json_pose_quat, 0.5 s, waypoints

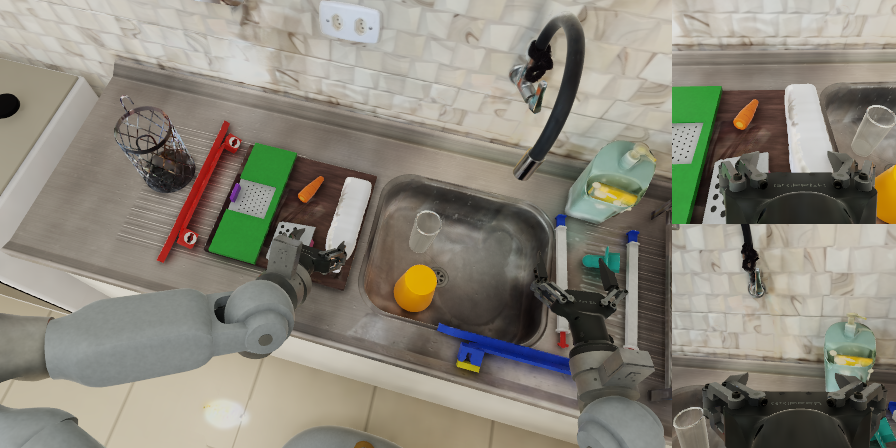R 540 -215 304, 96 15 -24, 16 -99 -1, 102. L 495 217 215, 74 -9 -67, -8 -100 4, 82. Camera 173 102 1025, 40 11 -91, 27 -96 0
{"right": {"position": [0.540, -0.215, 0.304], "rotation": [0.052, -0.784, -0.058, -0.615], "gripper": 0.102}, "left": {"position": [0.495, 0.217, 0.215], "rotation": [0.036, 0.912, -0.026, 0.407], "gripper": 0.082}}

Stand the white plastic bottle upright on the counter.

{"left": {"position": [0.510, 0.186, 0.214], "rotation": [0.017, 0.924, -0.007, 0.381]}}
